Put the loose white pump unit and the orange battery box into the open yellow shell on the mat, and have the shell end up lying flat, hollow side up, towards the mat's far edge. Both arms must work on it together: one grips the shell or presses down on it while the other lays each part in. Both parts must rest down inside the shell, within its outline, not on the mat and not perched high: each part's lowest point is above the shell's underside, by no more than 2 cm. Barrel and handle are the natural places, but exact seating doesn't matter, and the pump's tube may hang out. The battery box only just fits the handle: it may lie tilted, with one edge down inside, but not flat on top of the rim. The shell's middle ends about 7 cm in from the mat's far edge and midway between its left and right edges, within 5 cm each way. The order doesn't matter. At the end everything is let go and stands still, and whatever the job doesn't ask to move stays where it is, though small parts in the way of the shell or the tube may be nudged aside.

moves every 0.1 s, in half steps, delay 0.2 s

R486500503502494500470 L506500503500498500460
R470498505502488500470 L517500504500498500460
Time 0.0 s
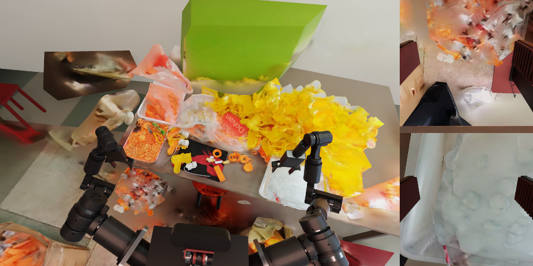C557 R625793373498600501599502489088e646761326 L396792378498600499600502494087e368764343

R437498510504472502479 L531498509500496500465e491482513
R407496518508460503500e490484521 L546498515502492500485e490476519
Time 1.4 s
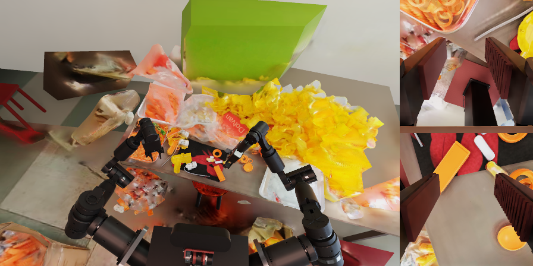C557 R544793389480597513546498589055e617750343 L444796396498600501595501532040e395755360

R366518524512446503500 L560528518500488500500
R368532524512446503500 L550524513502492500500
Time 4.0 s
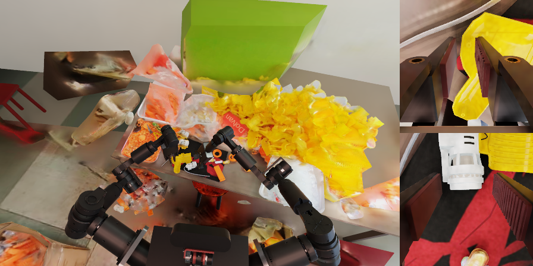C557 R501819399468595507476485596046e591745343 L463818402498600502590501544015e406759357

R500502500500500500493
R500500500500500500493
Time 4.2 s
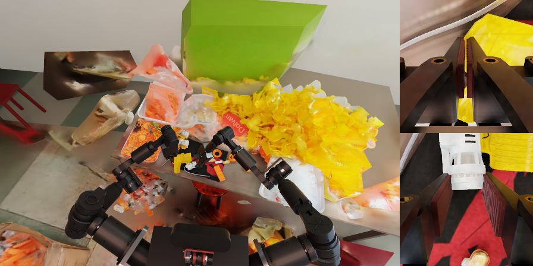C557 R501819399468595507476485596030e591745343 L462819402498600501590501544001e406759357

R500500500500500500493
R502486498
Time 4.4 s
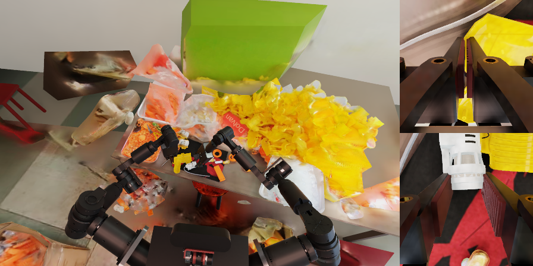C557 R501819399468595507476485596030e591745343 L463819402498600501590501544001e406759357

R502474496
R494454505500504500490
R489440515500508500490
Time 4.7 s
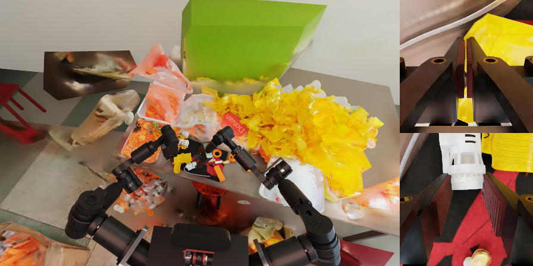C557 R501818398469595506476486596030e591745343 L463819402498600501590501544001e406759357

R474464541500512500490
R460496562500514500490
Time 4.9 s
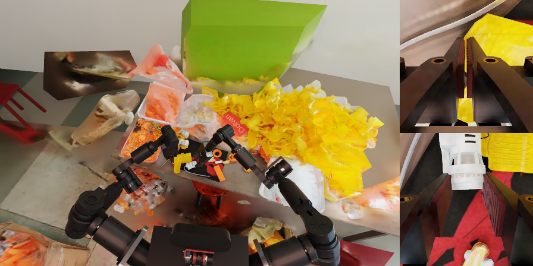C557 R501813399469595507478486596030e590743344 L463819402498600501590501544001e406759357

R467504548500510500490
R477502530500506500490
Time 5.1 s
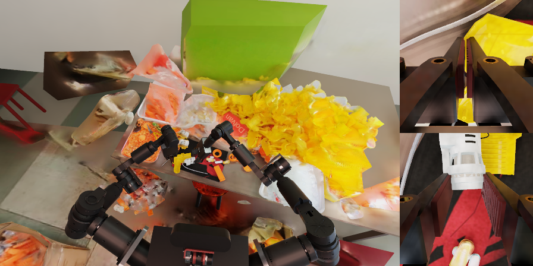C557 R498811404470595508482486597030e586738345 L463819402498600501590501544001e406759357

R487500515
R496500502
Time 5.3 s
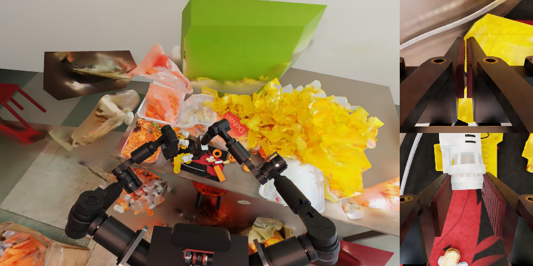C557 R495812409470595509485486598030e580734345 L463819402498600501590501544001e406759357

hold
hold
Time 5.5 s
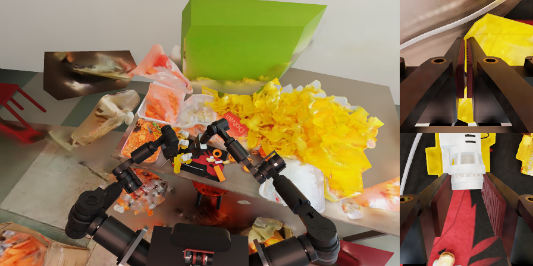C557 R494812410470595509486486598030e578732345 L463819402498600501590501544001e406759357

hold
R498508500500502500490
R500516500
R500522498500502500490
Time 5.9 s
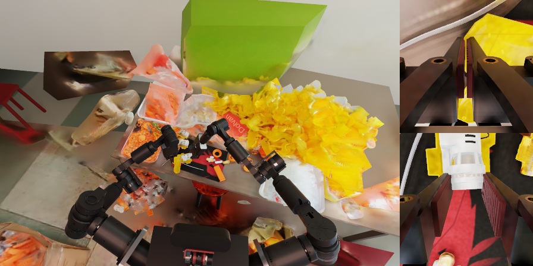C557 R494812410470595510486486598030e578732345 L463819402498600501590501544001e406759357

R500526498500504500490
R500522498
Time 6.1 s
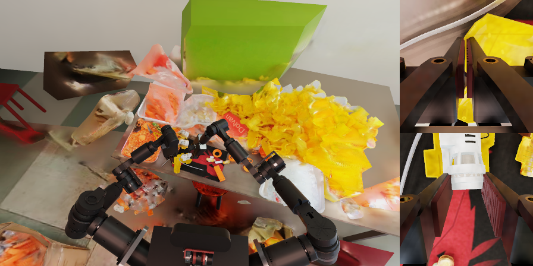C557 R494812410470595510487485598030e578732345 L463819402498600501590501544001e406759357

R500518498
R500512500500500500514
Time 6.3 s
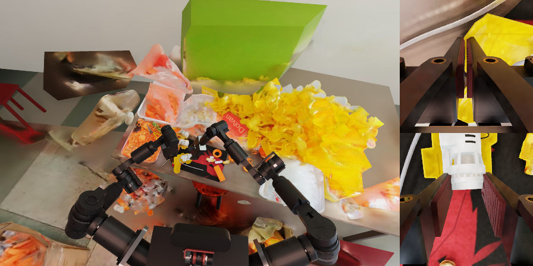C557 R494815410470595511488485598030e578733345 L463819402498600501590501544001e406759357

R500504500500500500506
hold
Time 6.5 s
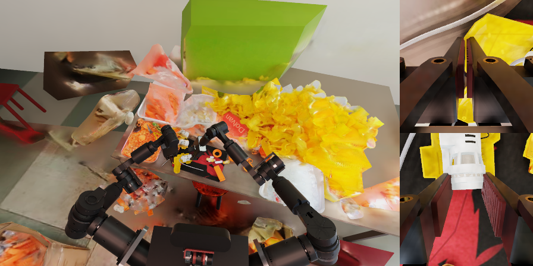C557 R494816410470595511489485598030e578734344 L463819402498600501590501544001e406759357

hold
hold
